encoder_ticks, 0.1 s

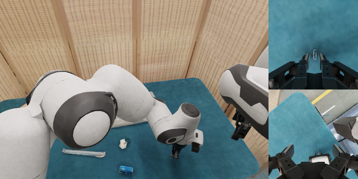R joints -17 -41 -9 -153 -8 111 52, 290 -402 299, -3 -1 -100, -89 45 2, 85. L joints -30 33 -25 -118 24 146 -10, 330 -233 30, 0 1 -100, -95 30 0, 22. Camera -53 -23 832, 72 -2 -70, -2 -100 1
1859,1586,1944,304,1957,3316,2636,85,1704,2422,1763,705,2326,3706,1939,22

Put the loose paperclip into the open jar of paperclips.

1859,1586,1944,304,1957,3316,2636,85,1706,2425,1762,698,2325,3714,1940,21
